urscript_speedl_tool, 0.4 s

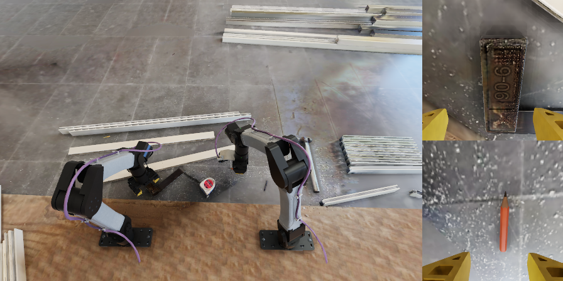R 116 886 468, 1 100 -4, 11 4 99, 41. L -304 894 375, -1 100 -5, 71 4 71, 66. Camera 910, -1 82 57, 100 2 0

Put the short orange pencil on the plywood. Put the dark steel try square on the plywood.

speedl(in_tool([0.000, -0.001, 0.033, 0.00, 0.00, 0.00]), a=5) # right
rq_move(143) # right
speedl(in_tool([0.001, 0.002, 0.027, 0.00, 0.00, 0.01]), a=5) # left
rq_move(77) # left
